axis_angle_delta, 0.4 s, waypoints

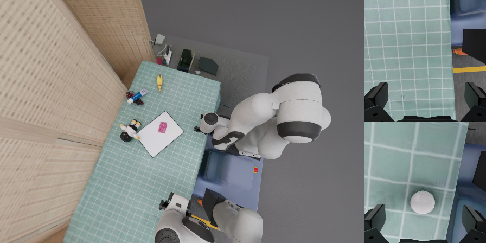R 299 -211 27, -2 1 -100, -98 -18 2, 85. L 322 247 296, -3 -1 -100, -100 2 3, 85. Camera 368 44 1076, 10 -25 -96, -93 -36 0

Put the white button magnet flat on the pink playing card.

right position: 0.7 0.0 -0.5; rotation: 0.01 -0.98 0.21 1.2; gripper: 8.5
